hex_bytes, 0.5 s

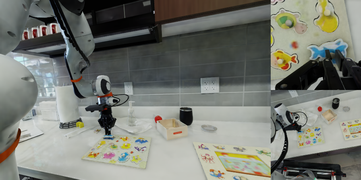R -187 317 630, 5 98 -20, -88 14 46, 11. Camera 352, -1 11 99, 100 7 0

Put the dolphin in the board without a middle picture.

7E6808825800800800FFF
